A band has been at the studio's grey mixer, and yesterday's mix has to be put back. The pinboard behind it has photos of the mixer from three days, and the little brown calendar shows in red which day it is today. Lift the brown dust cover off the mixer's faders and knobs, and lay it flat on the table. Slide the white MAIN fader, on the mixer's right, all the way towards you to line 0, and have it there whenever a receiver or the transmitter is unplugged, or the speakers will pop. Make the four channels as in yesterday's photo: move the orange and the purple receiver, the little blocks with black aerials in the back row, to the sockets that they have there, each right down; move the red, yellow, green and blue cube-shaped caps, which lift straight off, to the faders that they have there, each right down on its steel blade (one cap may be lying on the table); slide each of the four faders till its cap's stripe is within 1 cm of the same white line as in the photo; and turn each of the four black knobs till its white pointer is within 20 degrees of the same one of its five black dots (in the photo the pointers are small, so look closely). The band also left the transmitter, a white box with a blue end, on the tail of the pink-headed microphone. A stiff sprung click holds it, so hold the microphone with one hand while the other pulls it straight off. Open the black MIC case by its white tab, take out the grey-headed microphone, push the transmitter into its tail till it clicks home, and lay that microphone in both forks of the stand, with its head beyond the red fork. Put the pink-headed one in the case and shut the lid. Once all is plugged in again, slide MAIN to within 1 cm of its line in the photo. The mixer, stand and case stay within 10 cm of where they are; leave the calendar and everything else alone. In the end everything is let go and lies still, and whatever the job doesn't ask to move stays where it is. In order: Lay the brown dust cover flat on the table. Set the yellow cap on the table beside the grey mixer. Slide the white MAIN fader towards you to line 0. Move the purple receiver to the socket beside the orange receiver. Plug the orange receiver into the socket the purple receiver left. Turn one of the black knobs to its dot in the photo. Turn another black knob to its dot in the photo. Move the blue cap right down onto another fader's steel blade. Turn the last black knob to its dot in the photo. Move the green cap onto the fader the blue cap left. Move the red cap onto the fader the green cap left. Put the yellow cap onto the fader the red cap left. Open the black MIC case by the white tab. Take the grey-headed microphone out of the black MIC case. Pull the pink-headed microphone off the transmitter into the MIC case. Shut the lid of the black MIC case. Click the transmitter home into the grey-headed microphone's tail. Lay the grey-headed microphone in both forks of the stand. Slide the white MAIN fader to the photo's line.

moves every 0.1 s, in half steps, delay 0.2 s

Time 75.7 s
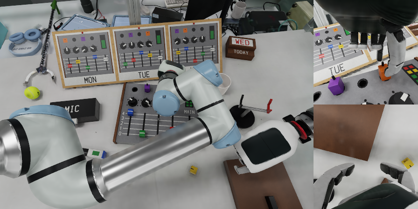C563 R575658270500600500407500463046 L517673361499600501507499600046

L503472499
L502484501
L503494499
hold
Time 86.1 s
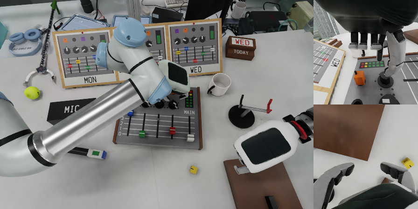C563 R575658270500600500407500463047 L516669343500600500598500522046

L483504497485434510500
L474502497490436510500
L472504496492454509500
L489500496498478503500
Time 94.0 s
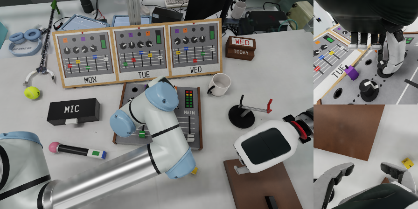C563 R575658270500600500407500463047 L500679342478597514557500582029

L498500503500534500490
L498500503500534500490
L498500503500534500490
L498500503500534500490
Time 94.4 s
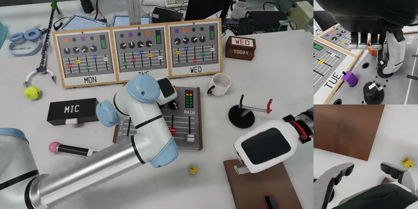C563 R575658270500600500407500463047 L500679342482597518573501568029

L498500503500534500490
L498500503500534500490
L498500503500522500490
L498500503500510500490
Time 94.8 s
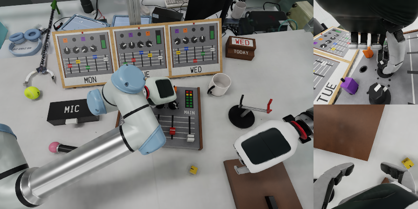C563 R575658270500600500407500463048 L500679342486597522586501551029

hold
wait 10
L498500503501512498490
L498500503501524498490
L498500503500534500490
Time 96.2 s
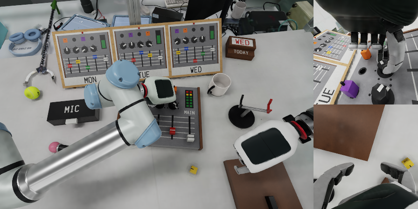C563 R575658270500600500407500463048 L500679342488597522590501544029

L498500503502534501490
L498500503502534501490
L498500503500534500490
L498500503500534500490
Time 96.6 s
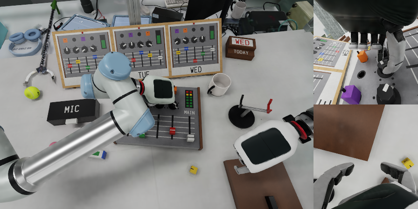C563 R575658270500600500407500463048 L500679343493597525596500526029

L498500503500532500490
L498500503500532500490
L498500503500534500490
L498500503500534500490
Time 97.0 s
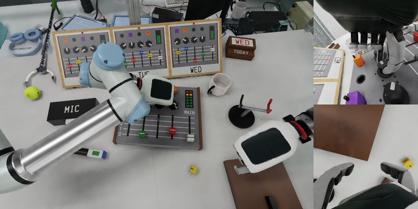C563 R575658270500600500407500463048 L500679343498597526600500506029

L498500503500534500490
L498500503499534502490
L498500503500534500490
L498500503502534501490
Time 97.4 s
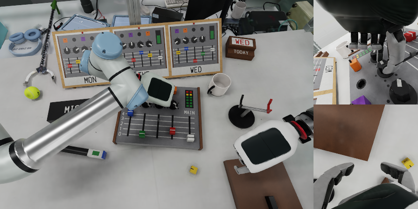C563 R575658270500600500407500463048 L500679343504597525599500484029

L498500503500532500490
L498500503500532500490
L500500504500530500490
L500500504500526500490
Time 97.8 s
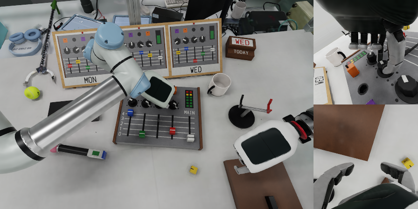C563 R575658270500600500407500463048 L500679343509597524593500464029

L501500503500520500490
L501500503500512500490
L501500503502508501490
hold
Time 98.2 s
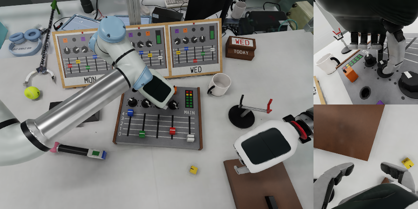C563 R575658270500600500407500463048 L500679343513597522587500450029

hold
L501500503501500498529
L501500503501500498529
L499500502500498500517
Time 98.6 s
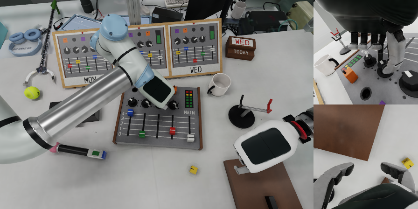C563 R575658270500600500407500463048 L500679343513597522585501448031

L499500502500500500505
hold
hold
hold
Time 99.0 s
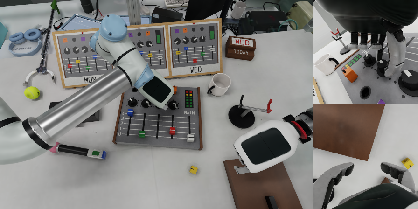C563 R575658270500600500407500463048 L500679343513597522586500448046

L497488501
L497476501
L497474501
L497474501
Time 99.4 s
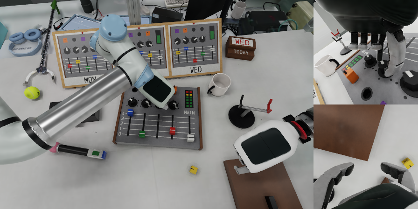C563 R575658270500600500407500463048 L500678343513597522585500448046

L497474501
L499474502
L497476501
L497472501
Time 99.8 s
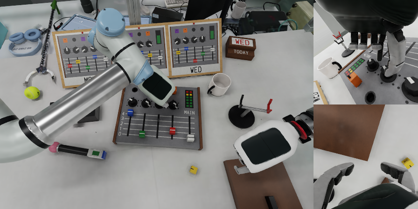C563 R575658270500600500407500463048 L500673343513597522585500448046

L499472502
L497486501
hold
hold
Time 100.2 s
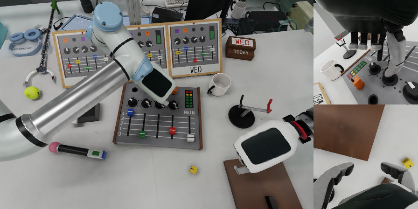C563 R575658270500600500407500463048 L500669343513597522585500448046

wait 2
L479504504504500498500
L435504508511502493500
L394502508519502488500
L399496504519502488500
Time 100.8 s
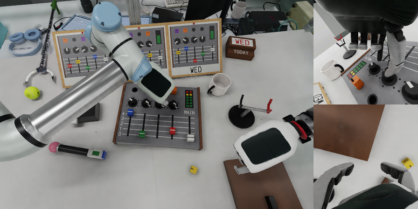C563 R575658270500600500407500463048 L498669343514596523585500448046

L443498499510500494500
L483498502
L501500503
hold
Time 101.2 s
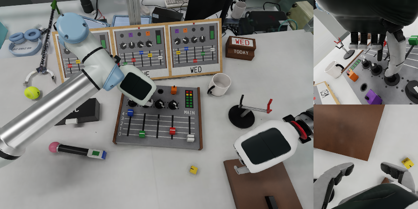C563 R575658270500600500407500463048 L483669344520593532585500447046

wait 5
L500510500
L500518500
L501524498
L503524495
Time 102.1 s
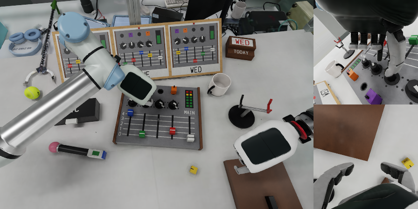C563 R575658270500600500407500463048 L483669345519593532585500447046

L503518495
L500518496
L500518496
L500520496
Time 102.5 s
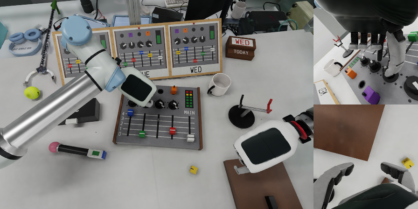C563 R575658270500600500407500463048 L483672345519593532585500447046

L500518496
L500516496
L500514496
L500514496
